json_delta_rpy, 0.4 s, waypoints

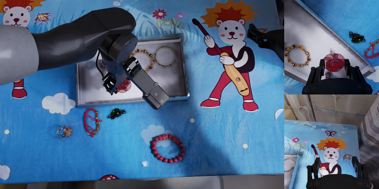R 476 -239 213, 82 8 -56, 12 -99 3, 72. L 397 106 68, -1 0 -100, -71 70 0, 42. Camera 115 59 906, 29 -1 -96, -3 -100 0

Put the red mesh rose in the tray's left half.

{"left": {"position": {"x": 49.8, "y": 7.1, "z": -11.2}, "rotation": {"roll": -0.1, "pitch": -0.3, "yaw": -2.5}, "grip": 0.50}}
